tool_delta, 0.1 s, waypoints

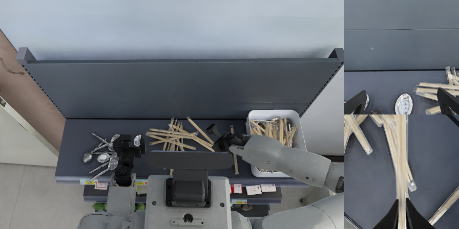R 180 1241 482, -24 92 30, 75 -1 66, 9. L -203 1179 507, 4 32 95, 100 -2 -4, 89. Camera 1330, -2 89 46, 100 2 0

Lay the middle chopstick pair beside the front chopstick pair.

R471497499494499518491
